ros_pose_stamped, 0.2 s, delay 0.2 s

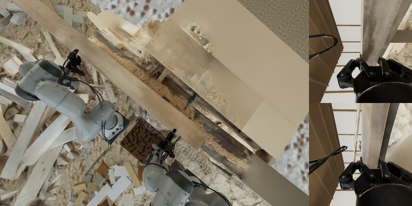R 243 -28 33, 100 5 -1, -1 0 -100, 53. L 248 994 26, 94 33 -2, -2 0 -100, 53. Camera 196 127 1094, 11 9 -99, 63 -78 0
right_pose: {position: {x: 0.2433, y: -0.0280, z: 0.0334}, orientation: {x: -0.516, y: 0.490, z: -0.485, w: 0.509}}
right_gripper: {position: 0.0533}
left_pose: {position: {x: 0.2476, y: 0.9945, z: 0.0263}, orientation: {x: -0.581, y: 0.412, z: -0.405, w: 0.572}}
left_gripper: {position: 0.0532}

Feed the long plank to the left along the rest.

right_pose: {position: {x: 0.2426, y: -0.0126, z: 0.0345}, orientation: {x: -0.519, y: 0.485, z: -0.480, w: 0.515}}
right_gripper: {position: 0.0129}
left_pose: {position: {x: 0.2482, y: 1.0083, z: 0.0390}, orientation: {x: -0.577, y: 0.406, z: -0.408, w: 0.579}}
left_gripper: {position: 0.0121}
